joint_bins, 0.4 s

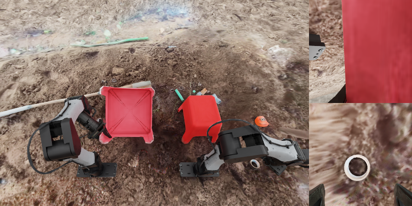R joints -90 90 62 -50 -10 -38, 27 -578 474, 17 -20 -96, -78 -63 0, 74. L joints 12 85 52 -92 33 -12, 129 197 516, -35 -63 -69, 63 -70 32, 15. Camera -170 -36 1296, 55 0 -84, 0 -100 0

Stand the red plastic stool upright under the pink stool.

128 128 128 128 128 128 192 128 127 127 129 128 128 0
